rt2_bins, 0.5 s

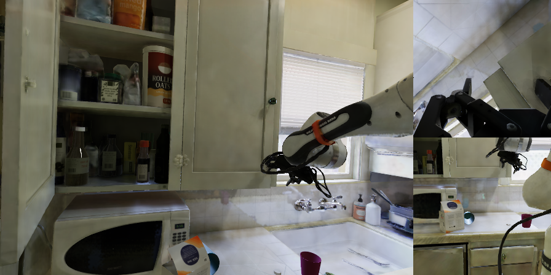R 633 -207 571, 66 -20 -73, 68 57 46, 88. Camera 90 512 746, 84 -55 -1, -55 -84 4

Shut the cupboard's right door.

0 136 124 127 127 127 132 1
